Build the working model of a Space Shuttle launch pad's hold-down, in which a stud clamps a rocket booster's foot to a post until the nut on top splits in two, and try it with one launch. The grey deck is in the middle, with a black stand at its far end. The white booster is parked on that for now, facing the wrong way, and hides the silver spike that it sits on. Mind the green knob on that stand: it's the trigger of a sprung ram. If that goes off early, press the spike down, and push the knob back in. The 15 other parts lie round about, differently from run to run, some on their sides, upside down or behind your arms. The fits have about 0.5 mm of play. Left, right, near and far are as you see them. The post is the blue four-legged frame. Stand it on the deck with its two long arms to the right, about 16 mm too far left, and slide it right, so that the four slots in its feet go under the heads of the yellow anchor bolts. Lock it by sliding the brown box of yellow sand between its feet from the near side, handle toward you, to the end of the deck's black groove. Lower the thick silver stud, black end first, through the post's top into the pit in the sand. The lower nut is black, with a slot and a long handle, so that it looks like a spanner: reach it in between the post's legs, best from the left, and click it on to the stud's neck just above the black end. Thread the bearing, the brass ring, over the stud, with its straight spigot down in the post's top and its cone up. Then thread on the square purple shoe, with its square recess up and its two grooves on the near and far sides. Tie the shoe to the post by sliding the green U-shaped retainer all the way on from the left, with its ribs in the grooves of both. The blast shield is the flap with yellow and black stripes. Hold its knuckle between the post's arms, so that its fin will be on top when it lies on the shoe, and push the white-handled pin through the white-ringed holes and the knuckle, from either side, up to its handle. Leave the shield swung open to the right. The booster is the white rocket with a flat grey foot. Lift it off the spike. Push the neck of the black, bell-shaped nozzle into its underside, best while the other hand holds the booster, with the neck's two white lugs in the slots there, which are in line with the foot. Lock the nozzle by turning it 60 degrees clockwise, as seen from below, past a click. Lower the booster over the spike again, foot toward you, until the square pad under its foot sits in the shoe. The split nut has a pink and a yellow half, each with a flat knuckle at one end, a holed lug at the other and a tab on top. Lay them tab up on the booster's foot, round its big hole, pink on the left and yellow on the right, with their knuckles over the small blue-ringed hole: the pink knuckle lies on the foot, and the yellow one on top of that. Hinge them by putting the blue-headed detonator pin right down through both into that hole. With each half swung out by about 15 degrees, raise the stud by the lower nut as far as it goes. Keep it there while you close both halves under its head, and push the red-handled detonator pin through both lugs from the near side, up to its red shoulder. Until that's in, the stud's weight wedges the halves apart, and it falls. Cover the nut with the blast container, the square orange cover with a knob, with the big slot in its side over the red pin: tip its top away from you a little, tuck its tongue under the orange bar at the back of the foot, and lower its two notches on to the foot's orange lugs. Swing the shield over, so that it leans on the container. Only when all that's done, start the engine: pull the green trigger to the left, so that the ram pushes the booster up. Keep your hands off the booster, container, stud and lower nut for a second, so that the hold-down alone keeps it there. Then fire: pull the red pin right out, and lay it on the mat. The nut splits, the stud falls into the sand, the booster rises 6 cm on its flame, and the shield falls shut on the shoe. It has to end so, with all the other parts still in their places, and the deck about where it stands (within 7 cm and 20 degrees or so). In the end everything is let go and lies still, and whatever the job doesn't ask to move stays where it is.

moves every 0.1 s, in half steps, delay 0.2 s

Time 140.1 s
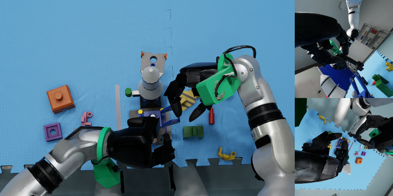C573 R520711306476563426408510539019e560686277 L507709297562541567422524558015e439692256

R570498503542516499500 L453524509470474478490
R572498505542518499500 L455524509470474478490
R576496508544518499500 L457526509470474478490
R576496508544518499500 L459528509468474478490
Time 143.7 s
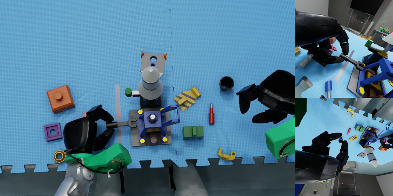C573 R554711307467593483423483561019e584682255 L476750310547579539511539409015e448711238

L515504493
L513504491
L513504491
L513504493
L513504491
L513506491
L513504491
L513504491
L513504491
L513506491
L511504491
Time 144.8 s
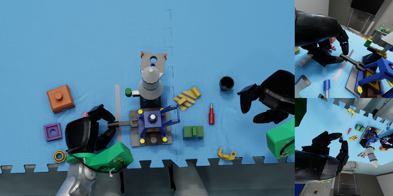C573 R554711307467593483423483561019e584682255 L477750310547579539511539409015e449712239

L509504493
L508504495
L508504495
L508504495
L508502495
L508502495
L506502494
L506502496
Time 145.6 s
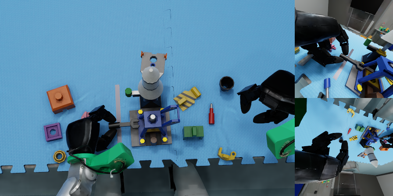C573 R554711307467593483423483561019e584682255 L477750310547579539510538408015e449712239

L506502496
L506502496
L506502496
L504502496
L504500496
L504500496
L504500496
L504502496
L504502496
L504502496
L504502496
L502502496
L502502496
L502502498
L504500498
L502500498
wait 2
L502502498
L512500497498500502490
L520500498
L524500498
L514502499
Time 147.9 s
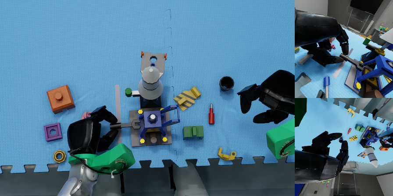C573 R554711307467593484423483561019e584682255 L479750310548579538510538408015e449712239

L514500499
L516498499500500502490
L520498499
L518498499500500504490
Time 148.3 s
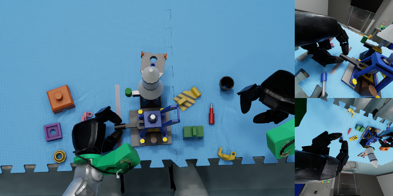C573 R554711307467593484423483561019e584682255 L481751309548580537511537408015e451712239

L512500501
L508498501
L506498500
L504498500
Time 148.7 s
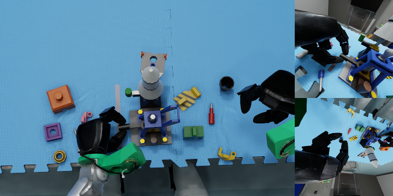C573 R554711307467593484423483561019e584682255 L483751309547581537511536407015e452713239

L504498500
L504498500
L504498500
L504498500
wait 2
